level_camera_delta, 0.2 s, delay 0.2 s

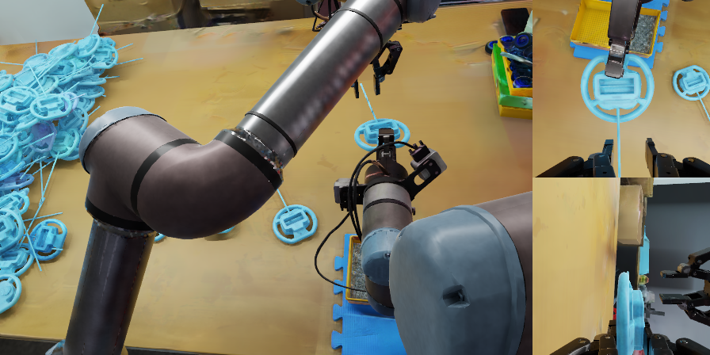R 142 604 551, 18 20 96, -3 -98 21, 27. L 118 559 654, 4 99 -16, -100 3 -3, 36. Camera 839, -13 77 62, 99 16 0

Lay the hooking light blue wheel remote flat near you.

R501500500500500500473 L515559492497495500496
